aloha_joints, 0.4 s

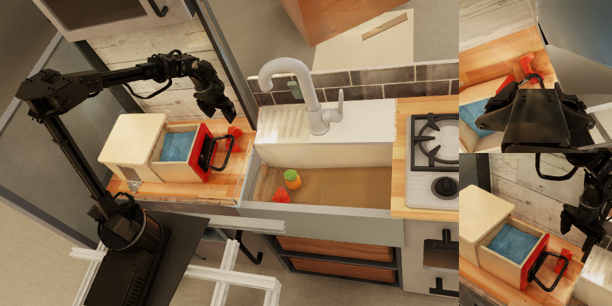R joints -19 15 21 4 51 -6, 300 -101 258, 6 1 -100, -28 -96 -3, 50. Camera -187 -506 838, 49 45 -75, 27 -89 -36
[-0.331, 0.268, 0.372, 0.078, 0.885, -0.110, 0.98]

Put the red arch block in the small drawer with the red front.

[-0.234, 0.391, 0.264, 0.051, 0.925, 0.099, 0.99]
